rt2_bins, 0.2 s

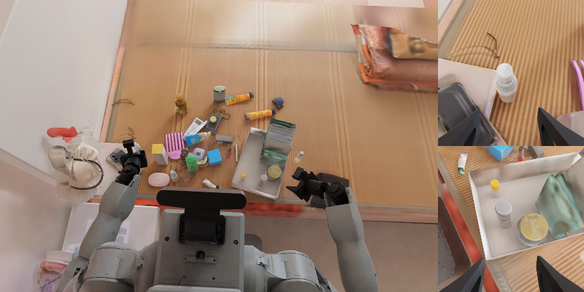R 359 -319 197, 36 60 -71, 86 -50 1, 49. L 482 360 115, 72 18 -67, 24 -97 0, 55. Camera 21 -38 1378, 38 2 -93, 5 -100 0

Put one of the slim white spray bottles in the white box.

0 128 128 128 128 128 127 113 139 133 118 127 128 128 95
